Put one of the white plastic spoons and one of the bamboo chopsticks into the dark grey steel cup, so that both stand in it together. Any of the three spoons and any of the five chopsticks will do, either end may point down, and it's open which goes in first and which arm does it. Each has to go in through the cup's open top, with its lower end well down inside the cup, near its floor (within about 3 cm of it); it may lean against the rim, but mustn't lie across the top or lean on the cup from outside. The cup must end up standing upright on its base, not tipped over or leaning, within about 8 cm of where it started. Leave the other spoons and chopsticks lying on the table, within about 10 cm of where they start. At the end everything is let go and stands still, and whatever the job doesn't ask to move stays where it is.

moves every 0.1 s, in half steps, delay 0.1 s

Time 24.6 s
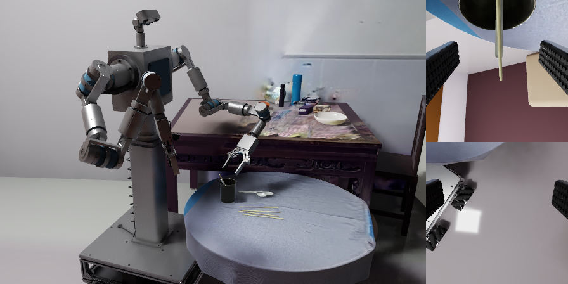C520 R465654587522597496528490405092e413629563 L519699694447561441574500433079e501637785

L550424553500498500508
L543436546
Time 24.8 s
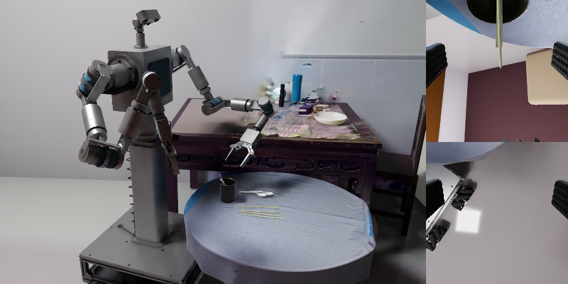C520 R465654587522597496528490405092e413629563 L524691699447561441574501433091e504635788

L533452535
L517474518
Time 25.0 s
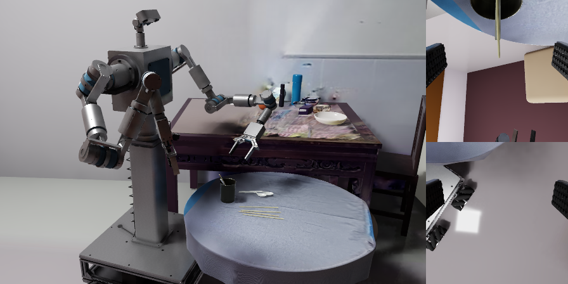C520 R465654587522597496528490405092e413629563 L528685703447561441575501434092e507633790

L506492504
hold
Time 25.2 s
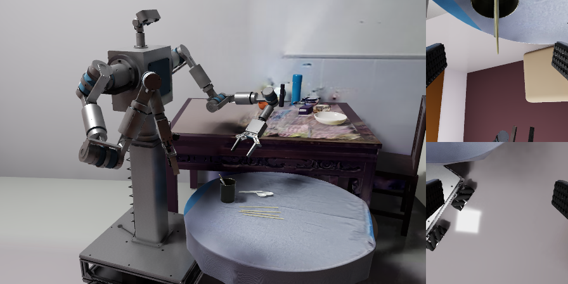C520 R465654587522597496528490405092e413629563 L530683705448561441575500434092e508631791

hold
hold
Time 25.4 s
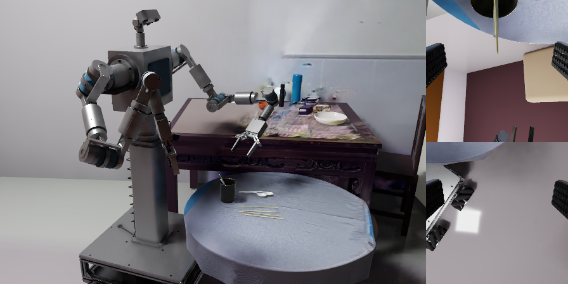C520 R465654587522597496528490405092e413629563 L530682705448561441575500434092e508631791

hold
hold
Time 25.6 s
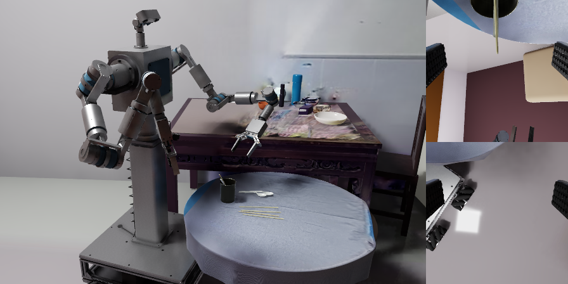C520 R465654587522597496528490405092e413629563 L530682705448561441575500434092e508631791

hold
hold
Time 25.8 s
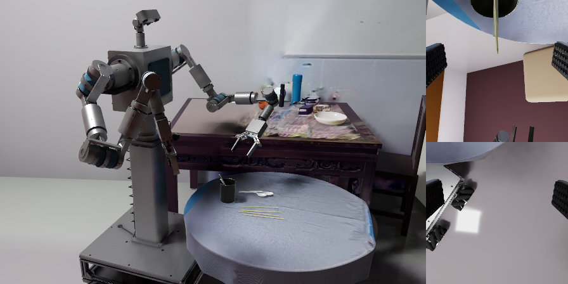C520 R465654587522597496528490405092e413629563 L530682705448561441575500434092e508631791

hold
hold
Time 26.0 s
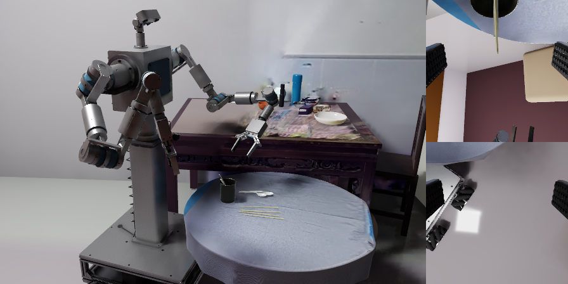C520 R465654587522597496528490405092e413629563 L530682705448561441575500434092e508631791

hold
hold
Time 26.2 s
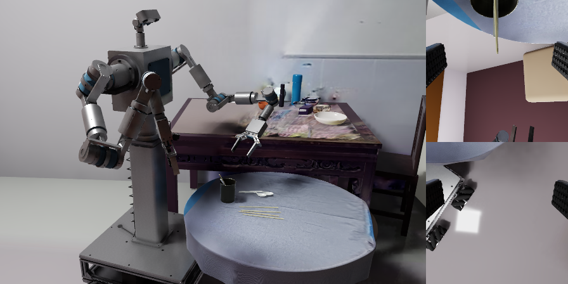C520 R465654587522597496528490405092e413629563 L530682705448561441575500434092e508631791

hold
hold
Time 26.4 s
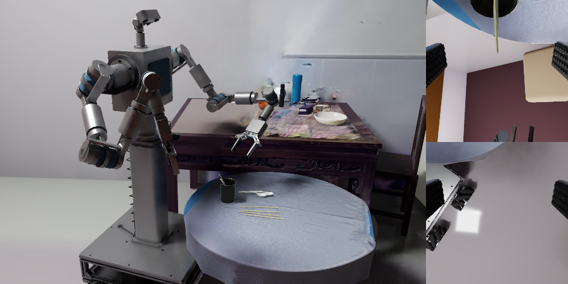C520 R465654587522597496528490405092e413629563 L530682705448561441575500434092e508631791

done
